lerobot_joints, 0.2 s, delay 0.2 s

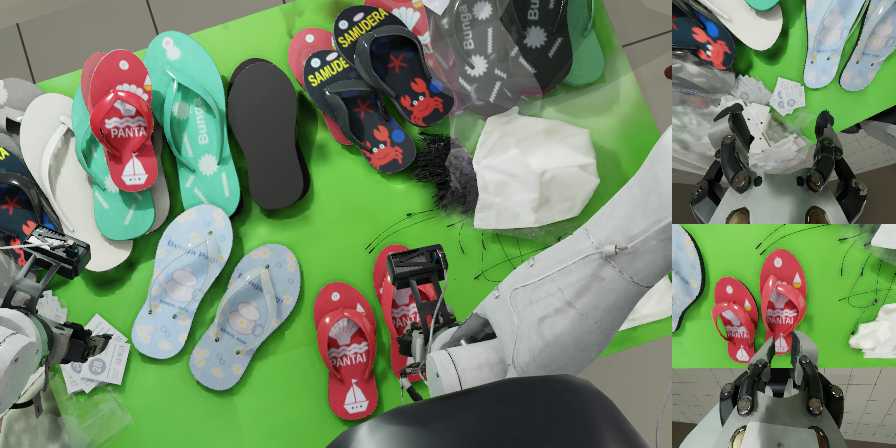R joints 10 -69 -50 -131 101 39 -53, 222 -94 80, 30 7 -95, -4 -100 -8, 22. L joints 65 -18 -53 -113 23 -4 -69, 337 339 139, 14 -10 -99, -60 -80 0, 88. Camera 217 28 1181, 15 -4 -99, -26 -96 0
{"right_j1.pos": 10.1, "right_j2.pos": -69.4, "right_j3.pos": -50.4, "right_j4.pos": -130.7, "right_j5.pos": 100.7, "right_j6.pos": 38.6, "right_j7.pos": -53.3, "right_grip.pos": 18, "left_j1.pos": 65.0, "left_j2.pos": -17.5, "left_j3.pos": -53.1, "left_j4.pos": -113.4, "left_j5.pos": 23.0, "left_j6.pos": -3.9, "left_j7.pos": -68.6, "left_grip.pos": 73}

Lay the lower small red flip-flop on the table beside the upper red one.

{"right_j1.pos": 10.9, "right_j2.pos": -73.3, "right_j3.pos": -46.0, "right_j4.pos": -124.1, "right_j5.pos": 114.0, "right_j6.pos": 40.4, "right_j7.pos": -40.0, "right_grip.pos": 64, "left_j1.pos": 65.0, "left_j2.pos": -17.5, "left_j3.pos": -53.1, "left_j4.pos": -113.4, "left_j5.pos": 23.0, "left_j6.pos": -3.9, "left_j7.pos": -68.6, "left_grip.pos": 74}
